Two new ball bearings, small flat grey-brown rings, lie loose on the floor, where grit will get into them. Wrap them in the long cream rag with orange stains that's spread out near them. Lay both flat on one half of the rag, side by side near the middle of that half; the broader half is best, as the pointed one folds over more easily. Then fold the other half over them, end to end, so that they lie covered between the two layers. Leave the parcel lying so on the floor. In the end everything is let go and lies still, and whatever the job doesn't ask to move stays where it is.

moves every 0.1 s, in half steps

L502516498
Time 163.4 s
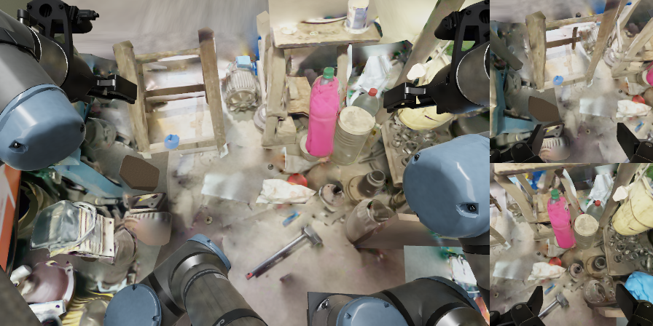C560 R576604337504589546600499494087 L431601342503588548600499495088

L504532499496500499500
L509568498494498501500
L515596495490498500500
L520636494488496500500
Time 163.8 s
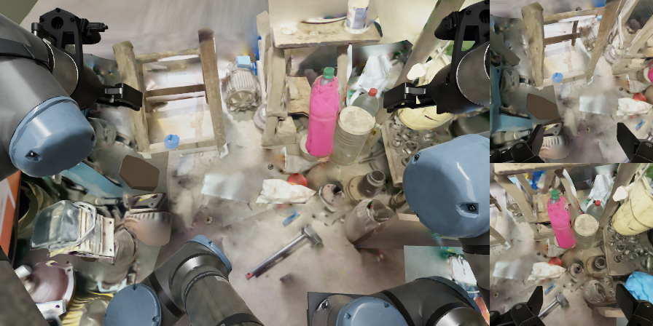C560 R576604337504589546600499494087 L432608342503589546600499495088

L524664491484496499500
L529688489482494500495
L531700488482494500495
L533710488480494500493
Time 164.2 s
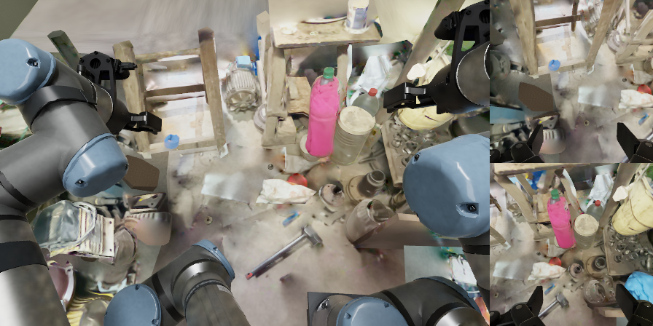C560 R576604337504589546600499494087 L435629341502592540600499498086

L533714488480494500490
L533716488480494500494
L533716486480494500500
L533716486480494500500
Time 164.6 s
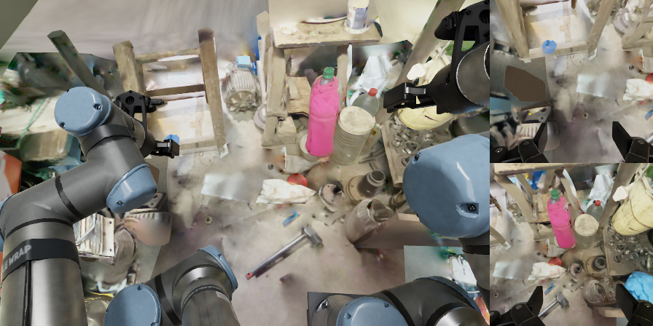C560 R576604337503589546600499494087 L438652340501594533600499500079

L534716484480494500500
L534714484480494500500
L534714484480494500500
L534714484480494500495
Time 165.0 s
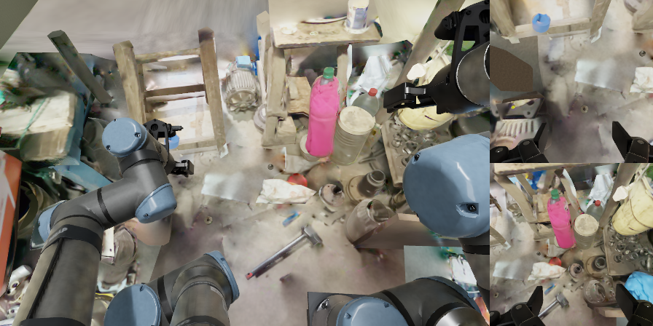C560 R576604337503589546600499494087 L442681339500597524600499503079

L534714484478494500495
L534716484478494500494
L534716482478494500490
L534716482480494500495
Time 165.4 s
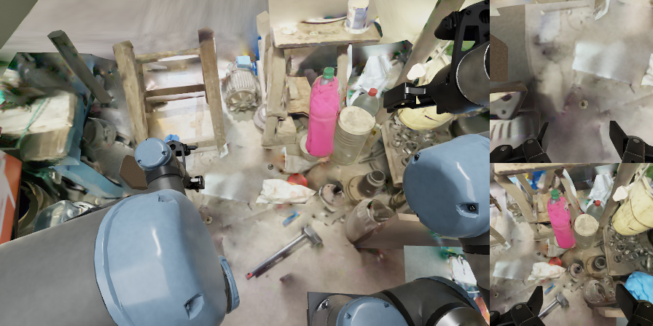C560 R576604337503589546600499494087 L446707338500599515600499506074

L534716482480494500500
L534710482480494500500
L534706482480494500500
L529684485482496500500
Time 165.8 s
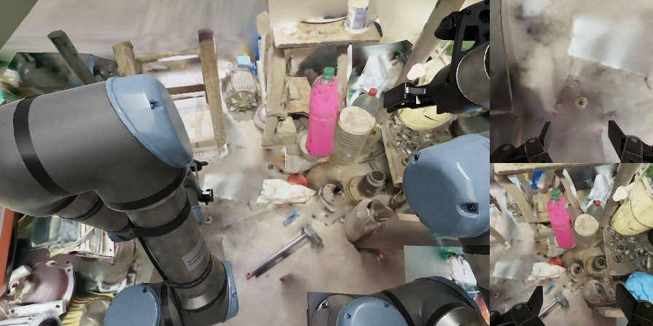C560 R576604337503589546600499494087 L450732336500600506600499508071

L527664489485496501500
L520628490488496500500
L516596493492498500500
L509562496
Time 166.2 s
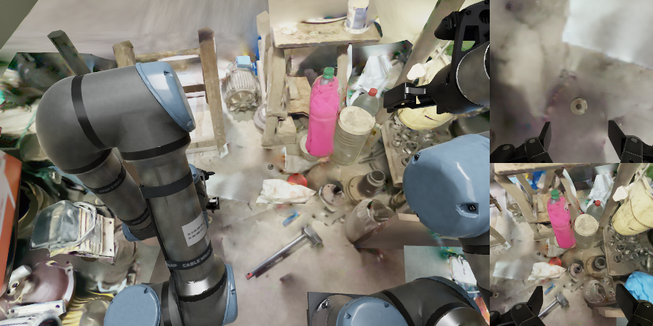C560 R576604337503589546600499494087 L453749335500600501600500510071

L505536497
L502520498
L502510500
L500506500
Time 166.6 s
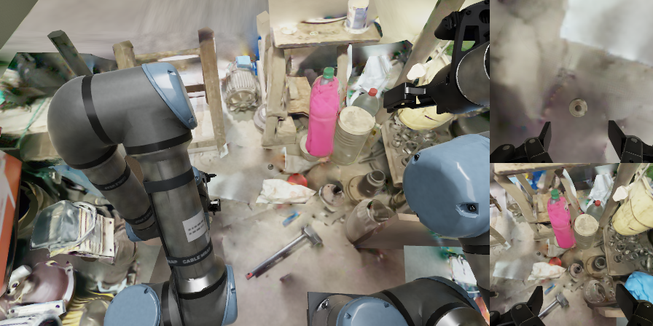C560 R576604337503589546600499494087 L453752334500600500600500510071

hold
hold
hold
hold
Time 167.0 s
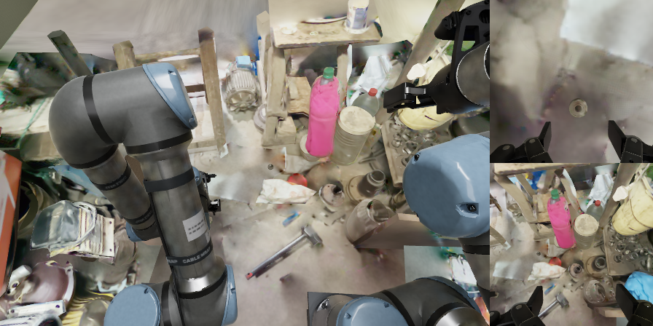C560 R576604337503589546600499494087 L453752334500600500600500510071

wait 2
L502516500
L502534500
L504564501
L504588499
L504594499
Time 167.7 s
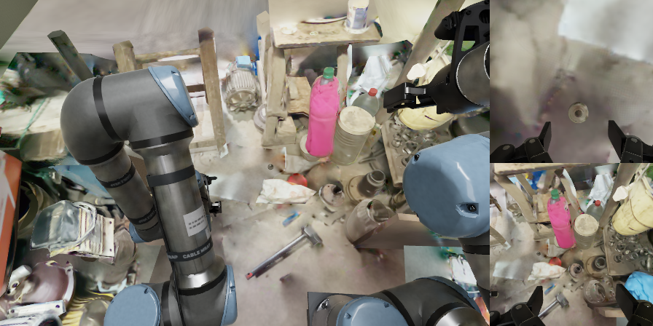C560 R576604337503589546600499494087 L453759335500600500600500510071

L504590499
L502572498
L502554498
L500534498500498500460
